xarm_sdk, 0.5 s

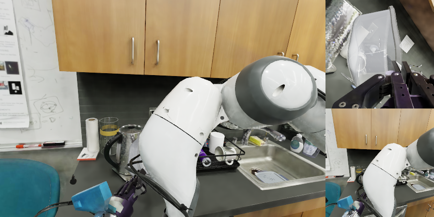R 467 313 319, 61 -77 16, -68 -41 61, 10. Camera 55 516 670, 80 -54 -26, -55 -84 6
arm.set_servo_cartesian([466.9, 312.9, 318.7, 75.2, -50.9, 50.1])
arm.set_gripper_position(95)

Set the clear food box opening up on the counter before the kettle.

arm.set_servo_cartesian([457.7, 358.8, 271.2, 82.1, -24.4, 45.8])
arm.set_gripper_position(0)
